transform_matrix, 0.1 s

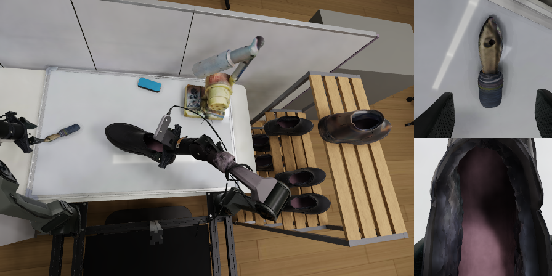R 222 -28 229, 25 56 -79, 91 -41 0, 74. L 310 423 106, 18 -34 -92, 89 45 1, 55. Camera 2 7 1057, 27 -25 -93, -9 -97 24
right matrix: 0.324 0.913 0.247 0.222 0.720 -0.407 0.562 -0.028 0.614 -0.004 -0.789 0.229; gripper: 0.074
left matrix: -0.410 0.894 0.183 0.310 0.829 0.448 -0.335 0.423 -0.381 0.014 -0.924 0.106; gripper: 0.055

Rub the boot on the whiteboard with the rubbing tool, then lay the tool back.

right matrix: 0.464 0.803 0.373 0.221 0.622 -0.596 0.509 -0.093 0.631 -0.004 -0.776 0.265; gripper: 0.033
left matrix: -0.410 0.893 0.182 0.310 0.828 0.449 -0.335 0.423 -0.381 0.014 -0.924 0.105
